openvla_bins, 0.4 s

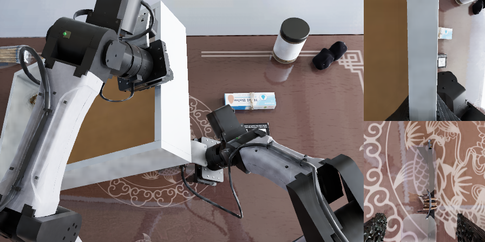R 22 120 856, -58 33 74, 1 -91 41, 64. L -31 -89 653, 48 7 88, 86 -23 -45, 15. Camera 860, -2 -42 -91

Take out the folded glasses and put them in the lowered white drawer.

129 129 128 128 129 127 145 128 128 128 128 128 128 0
